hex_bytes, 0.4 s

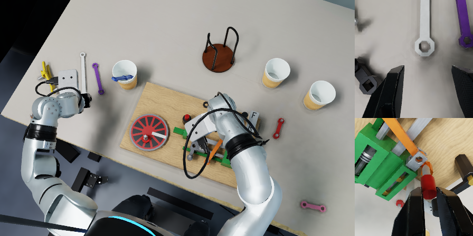R 122 818 259, 16 98 6, -36 0 93, 12. L -283 893 371, -7 87 49, 99 0 13, 43. Camera 944, 0 94 33, 100 0 0

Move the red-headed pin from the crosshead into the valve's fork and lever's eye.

7F07AC871800800800FFF800800800800800800758
